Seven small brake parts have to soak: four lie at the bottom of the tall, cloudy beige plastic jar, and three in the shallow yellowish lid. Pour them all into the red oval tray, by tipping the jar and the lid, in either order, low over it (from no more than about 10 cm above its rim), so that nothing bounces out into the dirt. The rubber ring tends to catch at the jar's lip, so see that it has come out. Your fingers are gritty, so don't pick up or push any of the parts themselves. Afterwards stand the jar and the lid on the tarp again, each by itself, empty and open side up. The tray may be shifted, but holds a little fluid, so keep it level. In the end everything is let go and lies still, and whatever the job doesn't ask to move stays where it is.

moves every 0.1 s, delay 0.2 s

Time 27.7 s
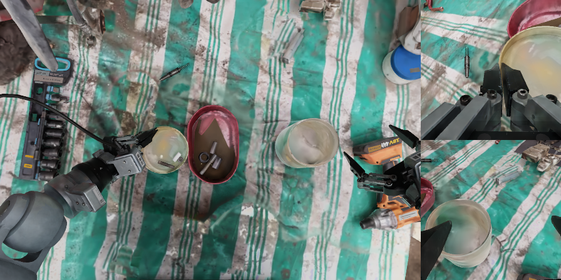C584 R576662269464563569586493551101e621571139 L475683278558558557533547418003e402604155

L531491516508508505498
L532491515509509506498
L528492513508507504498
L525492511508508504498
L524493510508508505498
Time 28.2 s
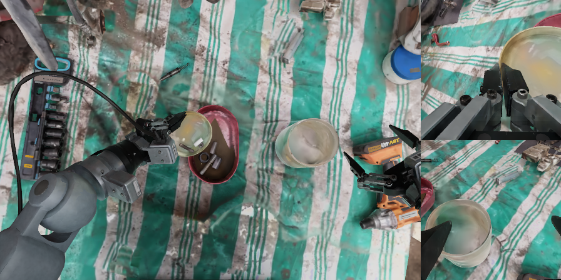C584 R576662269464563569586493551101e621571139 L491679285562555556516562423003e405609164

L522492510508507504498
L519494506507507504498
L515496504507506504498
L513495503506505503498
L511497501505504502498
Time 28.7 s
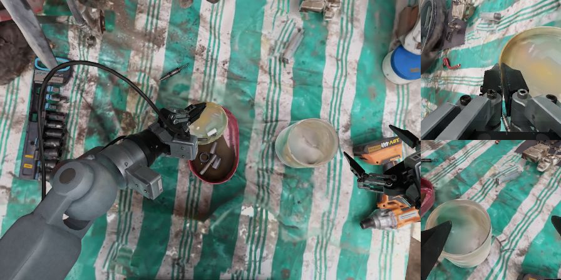C584 R576662269464563569586493551101e621571139 L501676289564553556500573431003e407611170

L508497502504503501498
L507497500504504502498
L507496500506505503498
L507495499507506503498
L507496499507506503498
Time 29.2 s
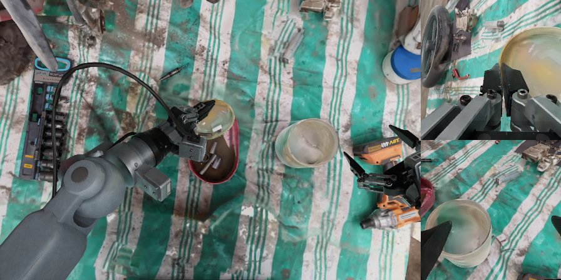C584 R576662269464563569586493551101e621571139 L505674289566550556492578439003e407611173

L504498500504503502498
hold
hold
hold
L504497495506504502498
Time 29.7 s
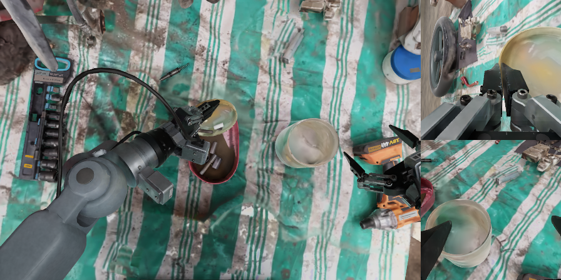C584 R576662269464563569586493551101e621571139 L507673289567549556487582444003e406610174

L507495489512509505498
L509497484513510506498
L509497484514510506498
L509499483514510505498
L507502483514509505498
L505506482514509505498
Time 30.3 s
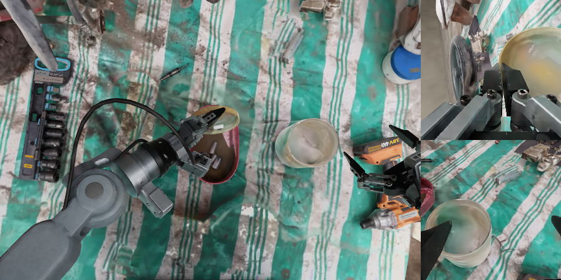C584 R576662269464563569586493551101e621571139 L511671283572541556471591470003e403608174

L504507481514508505498
L501509482514508505498
L502509481515508505498
L500509482515507505498
L500506482515507504498
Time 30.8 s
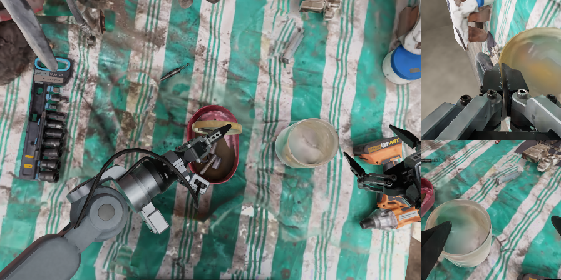C584 R576662269464563569586493551101e621571139 L513672274578531555461592503003e400606173

L499507482516506504498
L498508482516506504498
L498509481515505504498
L497509484515505504498
L499507489509503502498
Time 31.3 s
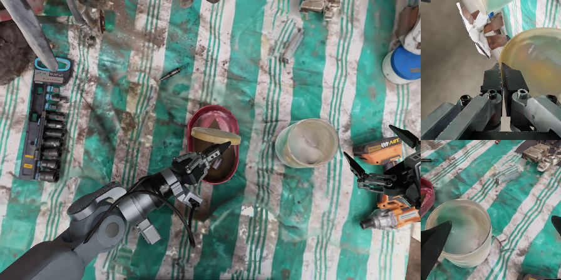C584 R576662269464563569586493551101e621571139 L512674266582519553457583535003e399606173

L497507492507502501498
L498504492510502501498
L497507491509502502498
L499506494506502501498
L499504495506501501498
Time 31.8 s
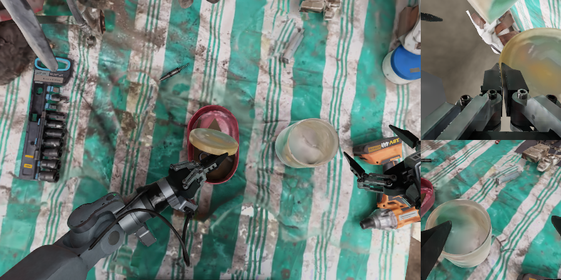C584 R576662269464563569586493551101e621571139 L511676260585512552458574552003e401607173

L498503495508501501498
L497503492509502501498
L497505493508502501498
L498503497504501501498
L500502500
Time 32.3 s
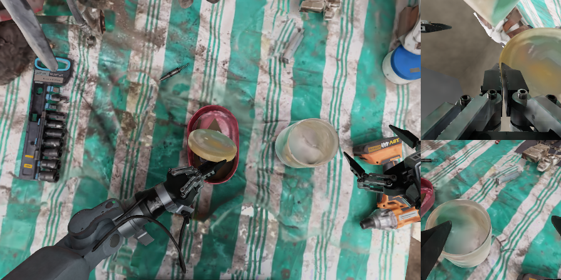C584 R576662269464563569586493551101e621571139 L511677257586505551459565564003e403608173

hold
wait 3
L500495502492498499498
L500490505484497498498
L500484505482496497498
L499482506483495497498
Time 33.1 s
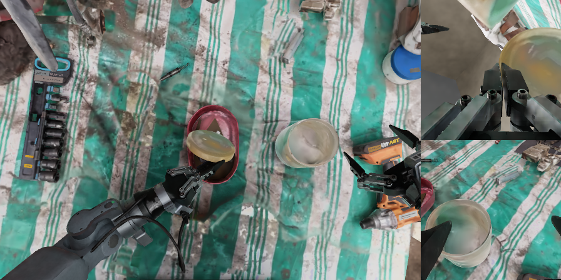C584 R576662269464563569586493551101e621571139 L510677258585512551457572555003e401607172

L496484504483495496498
L493486504483495495498
L489490504483494496498
L487492503483494496498
L485493502484494495498
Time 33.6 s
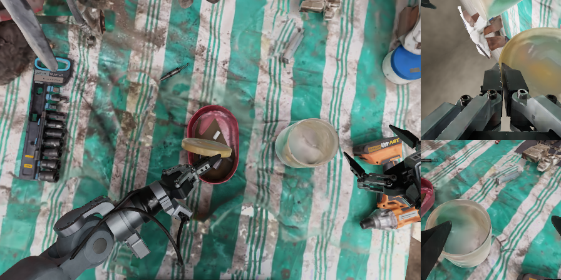C584 R576662269464563569586493551101e621571139 L506672261580525554457587523003e393601169

L483494503484493495498
L480496501484492496498
L479495501484492495498
L477497500484492494498
L475498500485491495498
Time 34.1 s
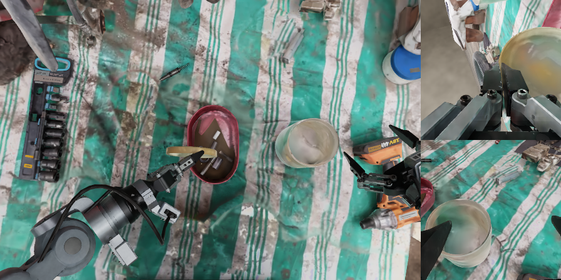C584 R576662269464563569586493551101e621571139 L497671262576536555464593488003e387595164

L473500499485491495498
L473500498485491494498
L471502499485490494498
L471503498486490494498
L470504497486490494498
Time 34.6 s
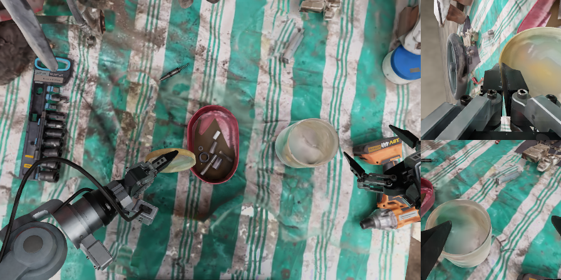C584 R576662269464563569586493551101e621571139 L482672262570545555478587456003e382589160

L469505496486490494498
L469506496487489493498
L469507496487489493498
L468510495486489494498
L467510496487489494498
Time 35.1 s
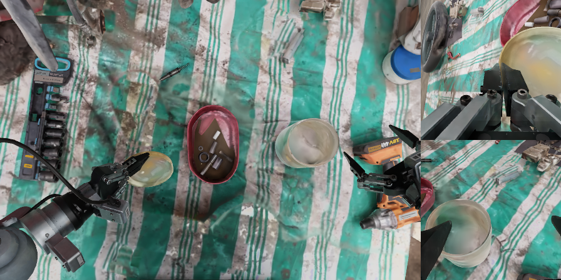C584 R576662269464563569586493551101e621571139 L467675261565551556500574433003e378582157

L469511495487488493498
L469514494487488493498
L471517494488488492498
L471519494489488492498
L473522494488488492498
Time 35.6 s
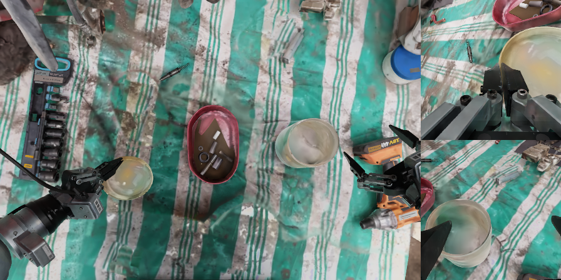C584 R576662269464563569586493551101e621571139 L452681259561556556525554420003e376579154

L474523495488487492498
L477524496489487492498
L479526495490488492498
L482526496490487492498
L483526497490487492498
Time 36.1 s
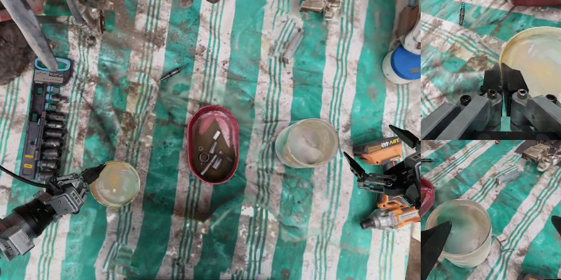C584 R576662269464563569586493551101e621571139 L442692255558558557549531419003e379582152

L487525497491488491498
L488524498491488492498
L490522499492489493498
L492518499494490493498
L494511499496494496498
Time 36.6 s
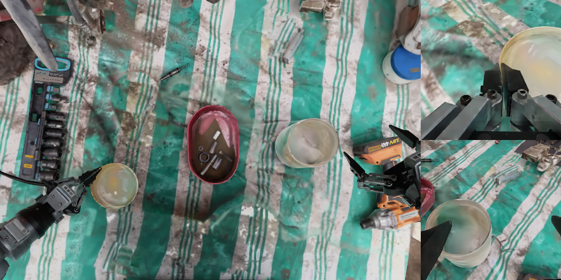C584 R576662269464563569586493551101e621571139 L437704254554560559569508428003e385588151

L495510499497496497498
L496509501497495497498
L496509500498496498498
L497507500
L497507501
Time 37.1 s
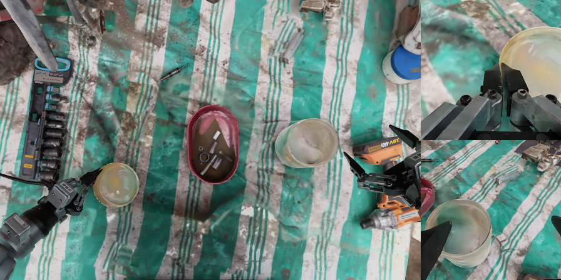C584 R576662269464563569586493551101e621571139 L435710253553560560575499434003e388592151

L498508500
L499508500
L499508499
L499506500
L499503499
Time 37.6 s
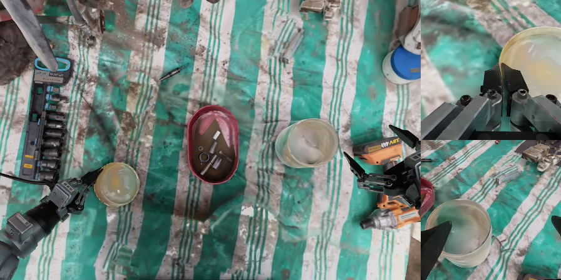C584 R576662269464563569586493551101e621571139 L435713254553560560576499435003e390595152

L499502499
L499502499
L499502499
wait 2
L500501499500500500528
L500501499500500500528
L500500500500500500522
L500499501500500500507
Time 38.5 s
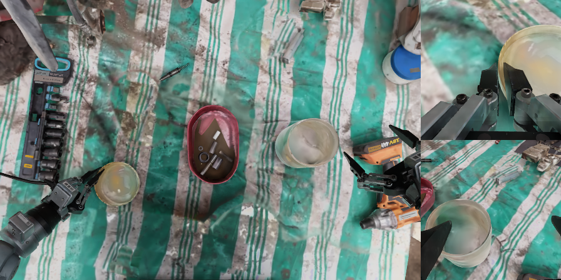C584 R576662269464563569586493551101e621571139 L435714253553560560576499435023e390595152

hold
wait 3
L498480499
L496461497
L491448493501500500540
L489445489501500499540
